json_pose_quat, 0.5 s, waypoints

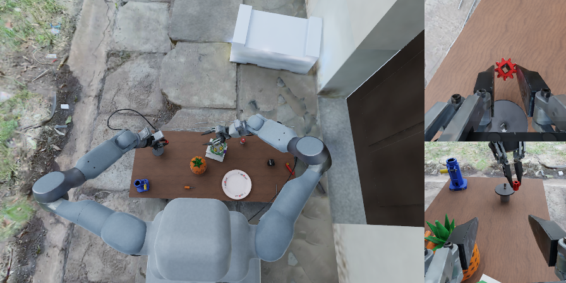R 463 26 359, -15 89 -43, 99 16 0, 54. L 472 245 264, 26 -45 -86, -86 -50 0, 22. Camera 70 -38 1529, 31 1 -95, 3 -100 0
{"right": {"position": [0.463, 0.026, 0.359], "rotation": [0.407, -0.547, -0.644, -0.347], "gripper": 0.054}, "left": {"position": [0.472, 0.245, 0.264], "rotation": [0.134, 0.835, -0.480, 0.233], "gripper": 0.022}}

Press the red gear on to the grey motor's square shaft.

{"right": {"gripper": 0.055}, "left": {"position": [0.449, 0.286, 0.258], "rotation": [0.127, 0.851, -0.453, 0.234], "gripper": 0.010}}
